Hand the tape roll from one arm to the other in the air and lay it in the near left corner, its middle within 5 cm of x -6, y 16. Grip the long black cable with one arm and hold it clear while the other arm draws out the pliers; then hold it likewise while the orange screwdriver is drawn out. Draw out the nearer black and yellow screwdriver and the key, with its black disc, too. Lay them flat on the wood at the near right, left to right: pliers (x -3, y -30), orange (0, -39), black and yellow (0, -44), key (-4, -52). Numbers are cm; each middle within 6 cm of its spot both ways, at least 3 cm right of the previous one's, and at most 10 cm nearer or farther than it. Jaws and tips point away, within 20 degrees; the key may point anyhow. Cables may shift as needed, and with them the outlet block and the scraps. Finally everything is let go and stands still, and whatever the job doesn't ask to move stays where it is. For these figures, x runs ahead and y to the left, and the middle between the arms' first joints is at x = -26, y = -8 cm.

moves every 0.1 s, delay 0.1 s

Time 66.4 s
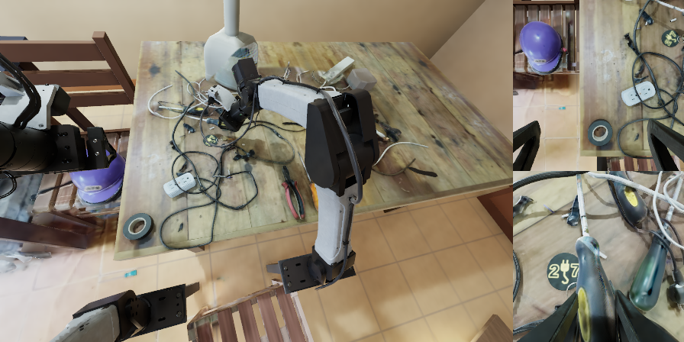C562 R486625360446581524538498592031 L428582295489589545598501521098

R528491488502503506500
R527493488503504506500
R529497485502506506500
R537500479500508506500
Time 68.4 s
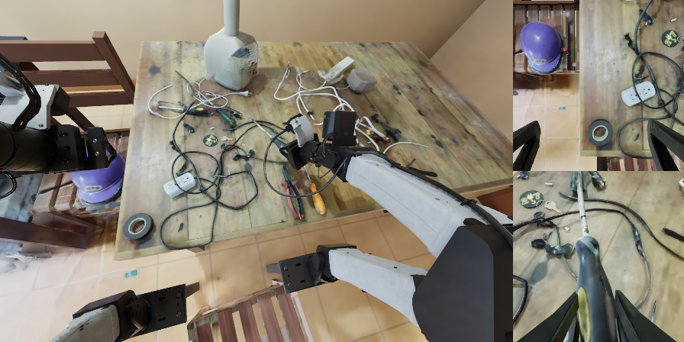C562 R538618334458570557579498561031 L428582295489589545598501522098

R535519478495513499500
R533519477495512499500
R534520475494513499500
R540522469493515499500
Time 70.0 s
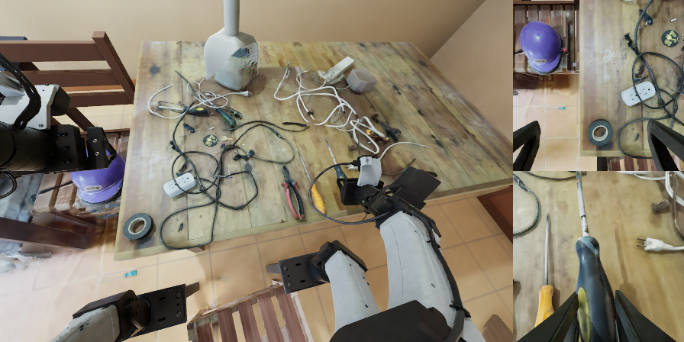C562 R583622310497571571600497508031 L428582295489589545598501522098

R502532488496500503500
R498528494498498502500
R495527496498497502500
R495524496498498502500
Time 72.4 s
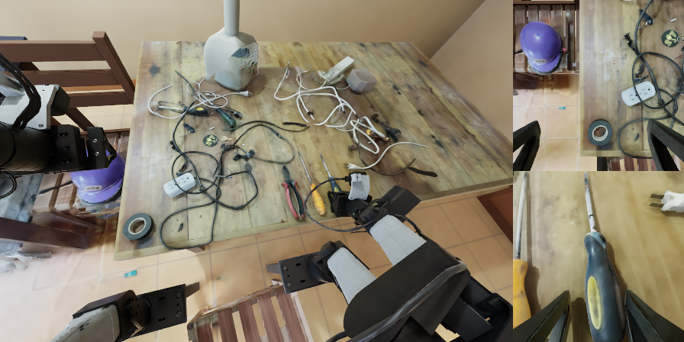C562 R584638306495573568600500507050 L428582295489589545598501522098

hold
hold
R500492501
R500485501
R501464501
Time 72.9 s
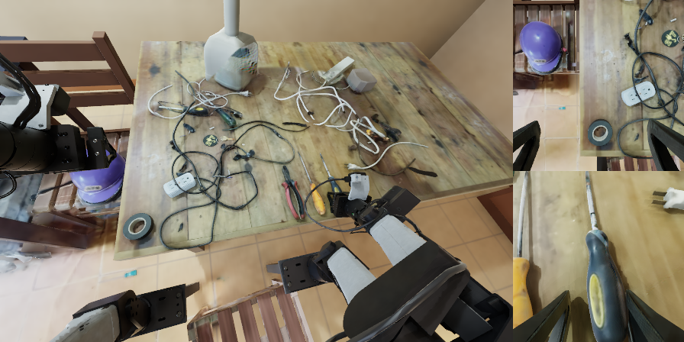C562 R584638306494573568600501507050 L428582295489589545598501522098

R502445503
R493441506500497498500
R479449506497494500500
R453477511492488501500
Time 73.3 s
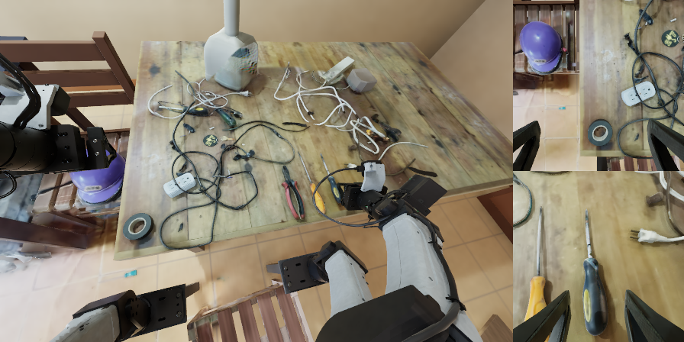C562 R585621309496570571599496509050 L428582295489589545598501522098

R438496516489485500500
R432506521489484497506
R438504526491486494506
R444499534494488492506
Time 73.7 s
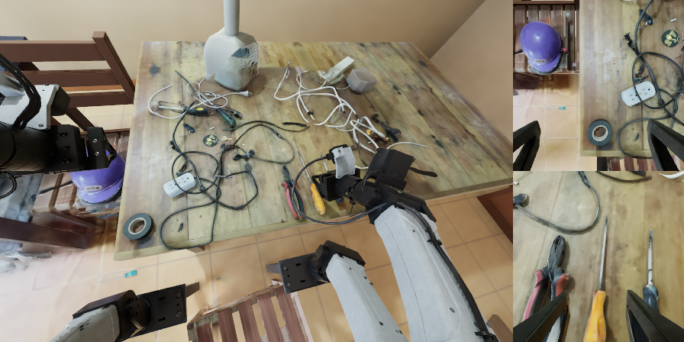C562 R560620313477577559593499538053 L428582295489589545598501522098

R445495542497488491500
R443493546500488492505
R440491547502486493500
R437492547503485494500
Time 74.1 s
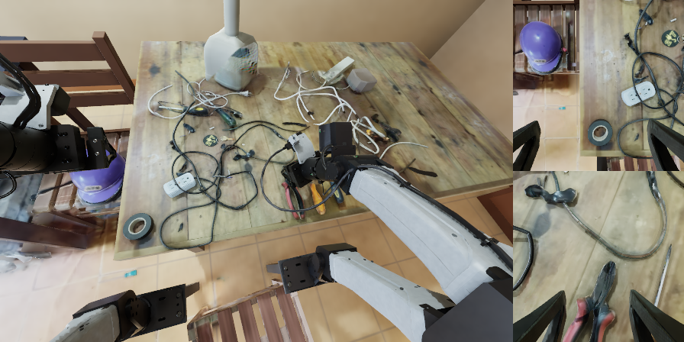C562 R538624321470586542581499559058 L428582295489589545598501522098

R434493546502483494500
R431494544501482495505
R430495542500481495505
R429498537499479494505
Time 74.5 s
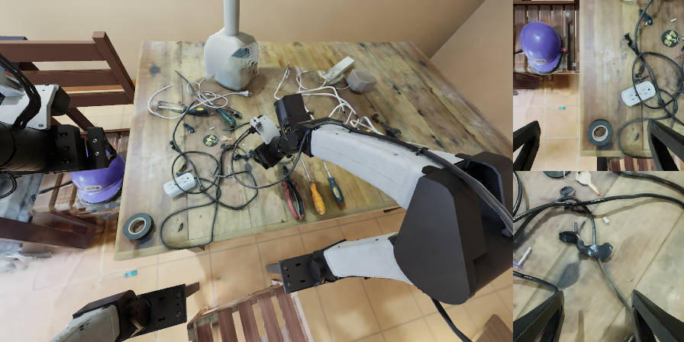C562 R515624334466588533566498575062 L428582295489589545598501522098

R430502532497478493500
R434504527496478493500
R440505522495479493500
R452505514495481494500
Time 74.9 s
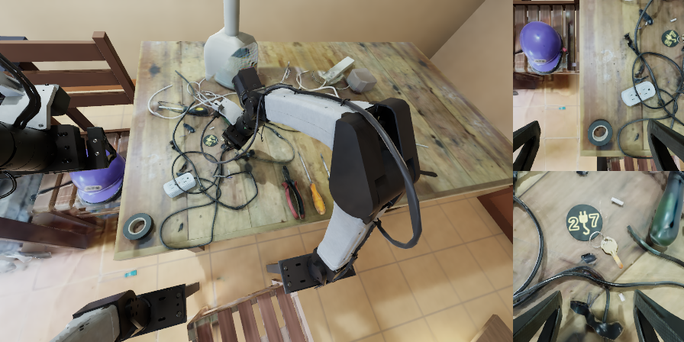C562 R491625347463590523547497588065 L428582295489589545598501522098

R461505508494484494500
R475505501495488495505
R483505498495491495505
R492505494496494496500
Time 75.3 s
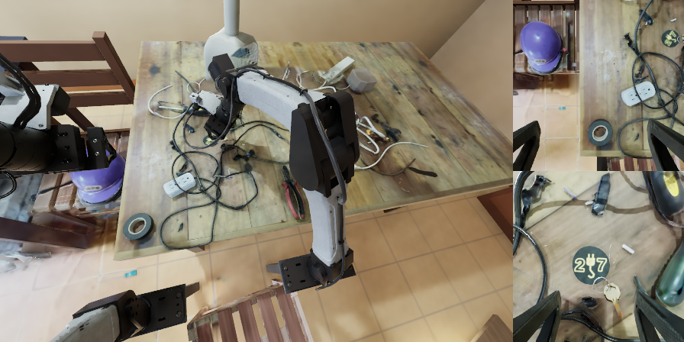C562 R479625353463592515534498594067 L428582295489589545598501522098

R495504494498496497500
R497503494499498498500
R496503496
R496502496
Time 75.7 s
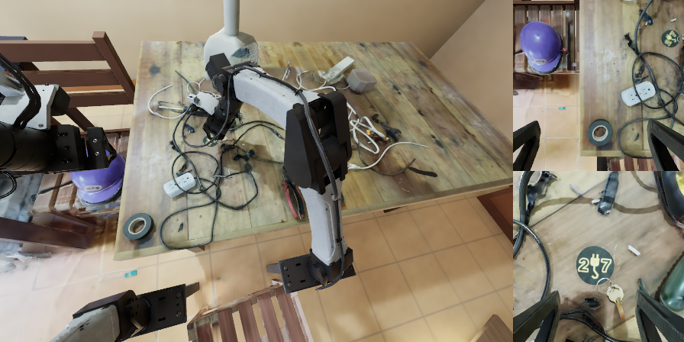C562 R478626352465593512531500595068 L428582295489589545598501522098

R496502496
R497502497
R498502499
R500502501
R501502502
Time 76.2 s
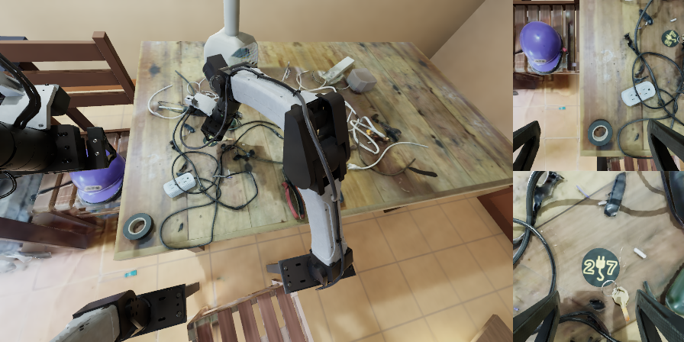C562 R477626351465593511530500595068 L428582295489589545598501522098

R501502502
R501501502
R501500502
R500499502
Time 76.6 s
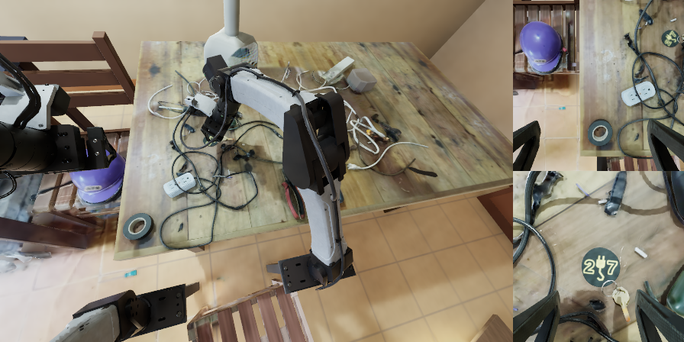C562 R477627351465593510530500595068 L428582295489589545598501522098

R500499502
R500499502
hold
hold
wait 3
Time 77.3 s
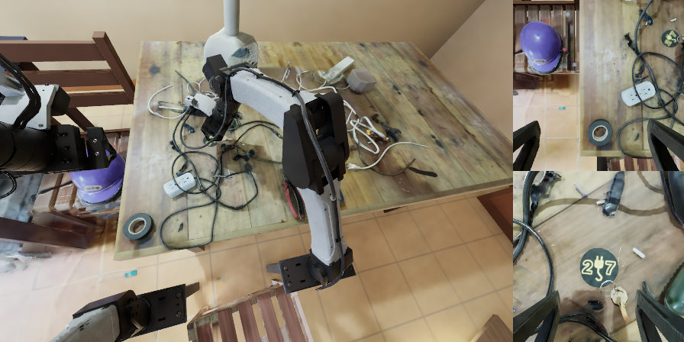C562 R477626351466593511530500595068 L428582295489589545598501522098

R495514502
R489527505
R486532506
R487533505
R489526504
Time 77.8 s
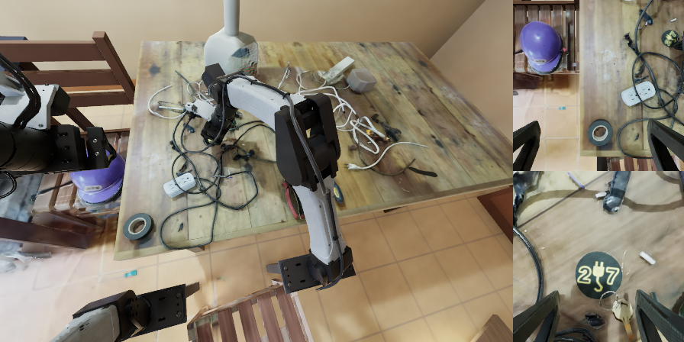C562 R475635352467594509529501596068 L428582295489589545598501522098

R491516505502501503500
R495514502
R497513500
R499511497
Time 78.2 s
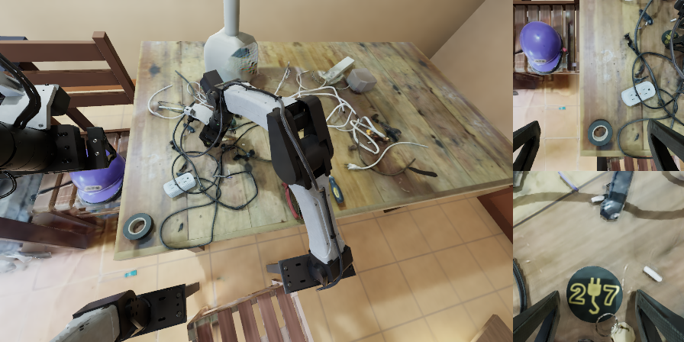C562 R473639354465593511529499596068 L428582295489589545598501522098

R499509497
R500507496
R500507496499501500495
R500507495499501500495
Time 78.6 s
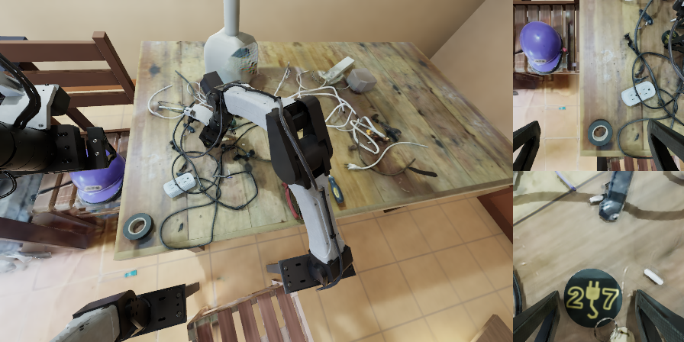C562 R473640354465593512529499596068 L428582295489589545598501522098

R500505496499501500492
R501505496499500499492
R502505496499500498492
R503505497499500498492
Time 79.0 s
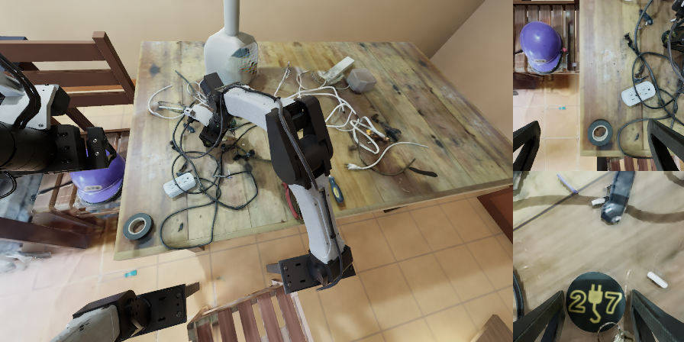C562 R472640354463592511530500596059 L428582295489589545598501522098

R504505497499500498492
R504505497499500497492
R505505497499500497492
R505505497499500497492
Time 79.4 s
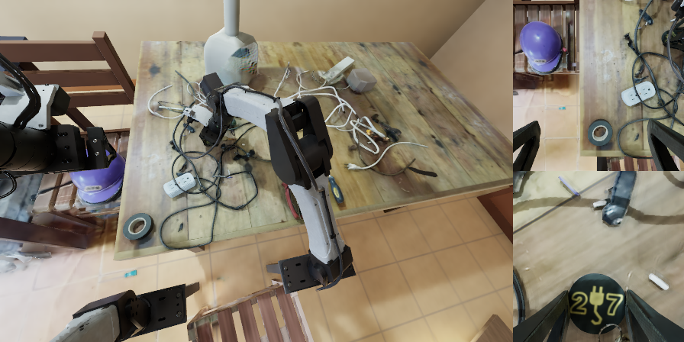C562 R472640354463592511530500596051 L428582295489589545598501522098

R504505497499500497495
R504505497499500497506
R504501497
R504497497
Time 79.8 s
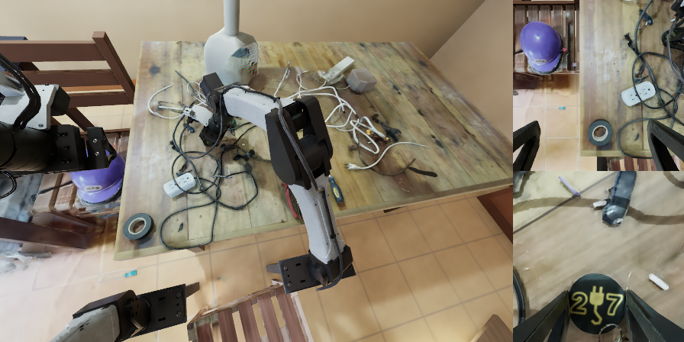C562 R472640354463592511530500596051 L428582295489589545598501522098

R504487498
R504477498
R504463498
R501450500
R496452504502500503500
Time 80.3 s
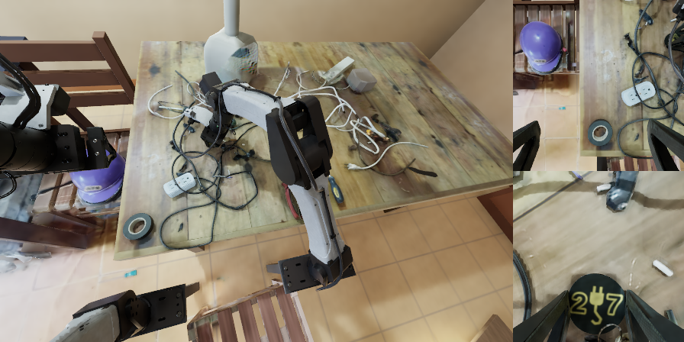C562 R474638352469595509530501595051 L428582295489589545598501522098

R494461504503499505500
R495472502502499504500
R495474503503499505500
R493473505504499506500
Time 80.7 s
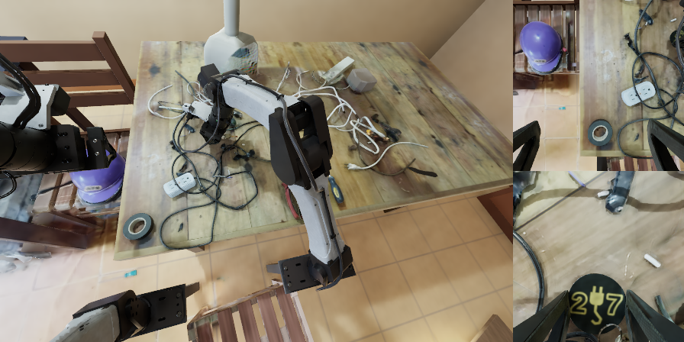C562 R475634351471595507530502595051 L428582295489589545598501522098

R492473507505499506500
R492473507505500506500
R492475506504500506500
R494479504503500505500
